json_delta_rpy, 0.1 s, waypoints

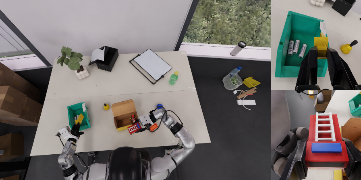R 209 -35 203, -37 83 -42, 92 40 -3, 40. L 251 330 134, 89 5 -45, 22 -91 34, 15. Camera 69 -32 1002, 43 -1 -90, -2 -100 0

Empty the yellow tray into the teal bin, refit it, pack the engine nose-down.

{"right": {"position": {"x": -0.4, "y": 0.4, "z": 0.4}, "rotation": {"roll": 0.1, "pitch": 0.0, "yaw": -0.7}, "grip": 0.00}, "left": {"position": {"x": -2.0, "y": -12.7, "z": 4.5}, "rotation": {"roll": 7.1, "pitch": -5.5, "yaw": -7.4}, "grip": 0.00}}
